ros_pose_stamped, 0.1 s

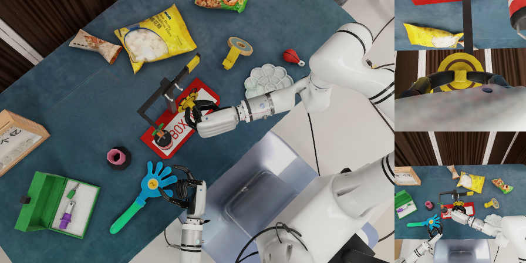R 432 3 211, 84 1 -54, 0 100 3, 15, tips 2 103 114, -13 119 145, -18 69 92, -34 75 80, -51 77 69. L 340 186 103, 95 27 -16, 24 -96 -18, 69, tips 1 85 132, 16 145 147, 20 69 88, 37 74 78, 53 77 69. Camera 256 158 1052, 13 -14 -98, -69 -73 1
right_pose: {position: {x: 0.4323, y: 0.0034, z: 0.2110}, orientation: {x: 0.008, y: 0.877, z: 0.012, w: 0.481}}
right_gripper: {position: 0.0153}
right_thumb: {thumb_x: 0.0023, thumb_y: 0.1027, thumb_z: 0.1139}
right_index: {index_x: -0.0126, index_y: 0.1188, index_z: 0.1452}
right_middle: {middle_x: -0.0179, middle_y: 0.0694, middle_z: 0.0924}
right_ring: {ring_x: -0.0343, ring_y: 0.0747, ring_z: 0.0804}
right_little: {little_x: -0.0505, little_y: 0.0769, little_z: 0.0691}
left_pose: {position: {x: 0.3403, y: 0.1859, z: 0.1029}, orientation: {x: -0.761, y: -0.036, z: -0.632, w: 0.145}}
left_gripper: {position: 0.0694}
left_thumb: {thumb_x: 0.0011, thumb_y: 0.0848, thumb_z: 0.1317}
left_index: {index_x: 0.0158, index_y: 0.1450, index_z: 0.1470}
left_middle: {middle_x: 0.0205, middle_y: 0.0687, middle_z: 0.0876}
left_ring: {ring_x: 0.0371, ring_y: 0.0740, ring_z: 0.0779}
left_little: {little_x: 0.0531, little_y: 0.0775, little_z: 0.0692}

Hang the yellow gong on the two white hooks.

right_pose: {position: {x: 0.4344, y: 0.0164, z: 0.2213}, orientation: {x: -0.040, y: 0.865, z: 0.003, w: 0.501}}
right_gripper: {position: 0.0000}
right_thumb: {thumb_x: 0.0022, thumb_y: 0.1027, thumb_z: 0.1140}
right_index: {index_x: -0.0126, index_y: 0.1184, index_z: 0.1451}
left_pose: {position: {x: 0.3404, y: 0.1860, z: 0.1029}, orientation: {x: -0.761, y: -0.035, z: -0.632, w: 0.145}}
left_gripper: {position: 0.0770}
left_thumb: {thumb_x: 0.0011, thumb_y: 0.0852, thumb_z: 0.1314}
left_index: {index_x: 0.0158, index_y: 0.1444, index_z: 0.1471}
